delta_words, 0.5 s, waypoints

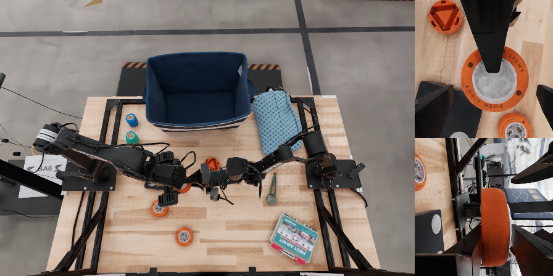R -82 890 236, -99 6 -13, -6 -100 5, 24. L -115 863 229, 39 92 7, 14 1 -99, 70. Camera 1037, -1 91 42, 100 1 0

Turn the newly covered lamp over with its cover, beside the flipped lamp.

R right 35 down 7 away 9 tipnear 51 cw 8 tipright 17 close 10 L left 72 down 39 away 27 tipnear 4 ccw 19 tipleft 8 close 16
